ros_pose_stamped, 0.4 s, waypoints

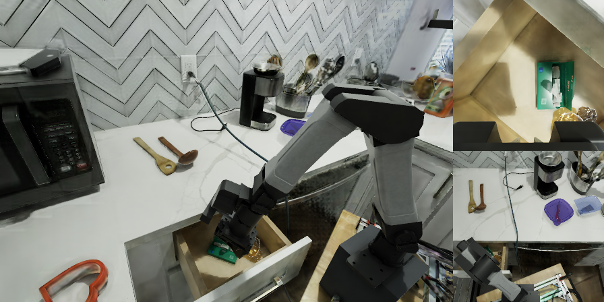R 212 263 -90, 24 21 -95, 64 -77 0, 17. Camera -73 503 474, 72 -44 -53, -49 -87 5
pose: {position: {x: 0.2124, y: 0.2633, z: -0.0901}, orientation: {x: -0.928, y: -0.335, z: -0.151, w: 0.057}}
gripper: {position: 0.0175}

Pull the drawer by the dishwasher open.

pose: {position: {x: 0.1596, y: 0.2634, z: -0.0881}, orientation: {x: -0.927, y: -0.336, z: -0.152, w: 0.059}}
gripper: {position: 0.0176}
